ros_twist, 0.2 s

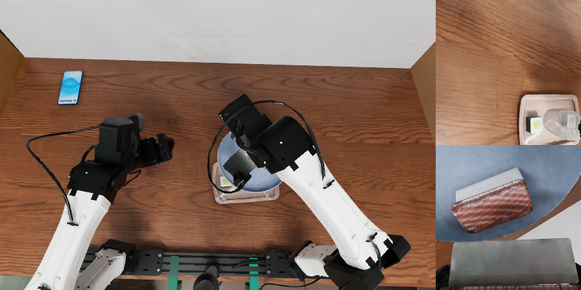R 277 -106 308, 48 -12 -87, 61 76 23, 75. L 287 163 237, 59 -30 -75, 9 -90 43, 95. Camera 1 0 919, 40 0 -92, 2 -100 1

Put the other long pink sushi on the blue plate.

right_twist: {linear: {x: -0.095, y: 0.064, z: -0.065}, angular: {x: -0.49, y: -0.07, z: 0.50}}
right_gripper: {position: 0.065}
left_twist: {linear: {x: 0.000, y: 0.000, z: 0.000}, angular: {x: 0.00, y: 0.00, z: 0.00}}
left_gripper: {position: 0.095}
